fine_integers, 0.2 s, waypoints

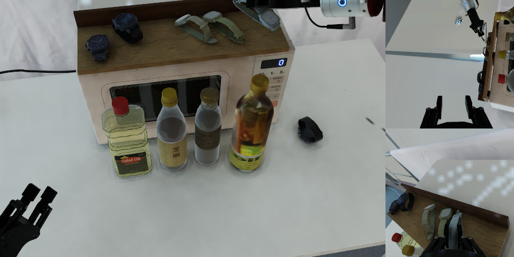R 744 -144 345, 62 66 -42, 48 -75 -46, 14. L 430 260 293, 62 -65 45, 36 -27 -89, 40. Camera 110 90 833, 59 -11 -80, -18 -98 0
74386,-14385,34480,-21772,-3014,-10969,1363,42974,25950,29258,-4643,12862,-20212,3991

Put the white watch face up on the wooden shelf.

74504,-14412,33652,-21778,-3025,-10971,0,42990,25940,29281,-4625,12858,-20210,4020
